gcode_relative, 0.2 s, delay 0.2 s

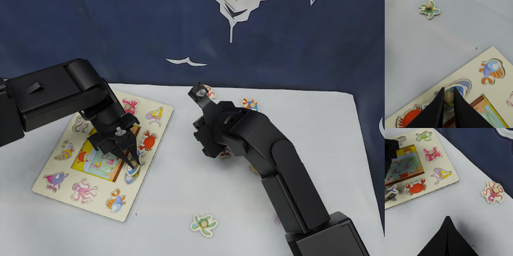R 458 -22 80, 45 54 -71, 76 -65 0, 0. L 386 114 44, -50 -43 -75, -62 78 -4, 12. Camera 96 -21 747, 47 1 -88, 3 -100 0

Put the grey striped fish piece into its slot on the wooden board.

T2 G91 G1 X4.2 Y-1.8 Z-1.6 A-1.1 B-2.7 C-1.9 S0.0
